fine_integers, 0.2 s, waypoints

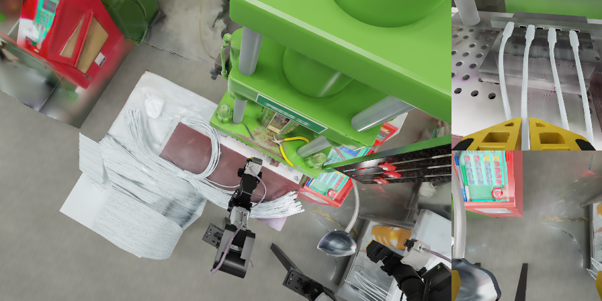R 275 -243 305, 46 1 -89, 0 -100 -2, 94. L 374 266 72, 90 16 -41, 17 -98 0, 3. Camera 201 313 1107, 15 8 -99, 47 -88 0
27479,-24282,30483,-30381,43,-7387,9400,37358,26569,7165,-25527,-2261,-16545,309

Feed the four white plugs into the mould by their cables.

27488,-24273,30499,-30375,39,-7399,9400,38357,26433,6448,-25949,-1847,-16316,0
